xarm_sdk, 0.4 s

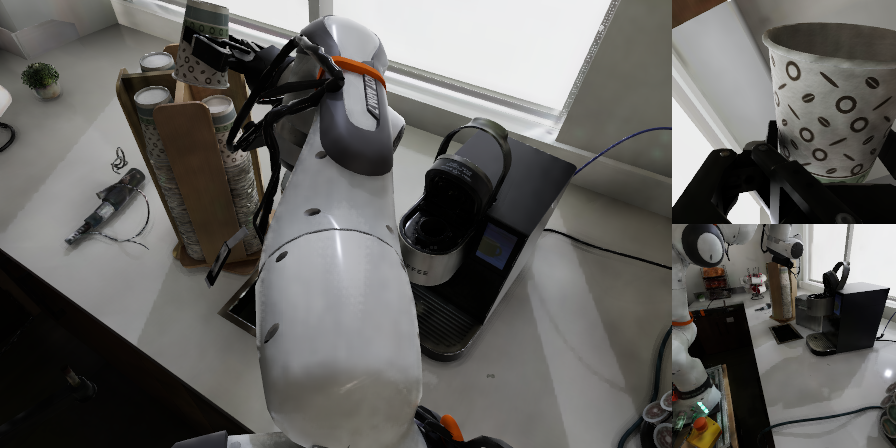R 651 443 566, 19 97 17, -90 10 43, 71. Camera 139 -6 866, 61 27 -75, 41 -91 0
arm.set_servo_cartesian([650.6, 443.1, 565.9, 68.8, 62.3, 149.9])
arm.set_gripper_position(687)

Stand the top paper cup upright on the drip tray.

arm.set_servo_cartesian([583.0, 385.3, 510.4, 78.3, 30.5, 160.3])
